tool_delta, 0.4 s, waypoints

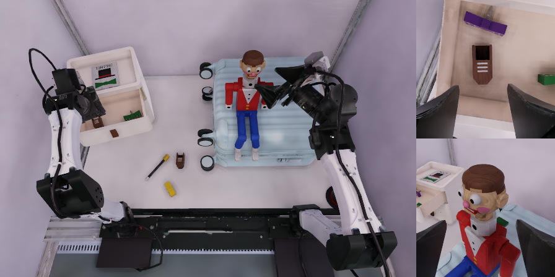R 153 520 510, -67 -20 71, 73 0 68, 84. L -448 713 540, -31 75 58, 90 2 44, 56. Camera 971, -3 85 52, 100 4 0

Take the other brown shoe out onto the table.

R500500500500500500501 L490498519498498501499
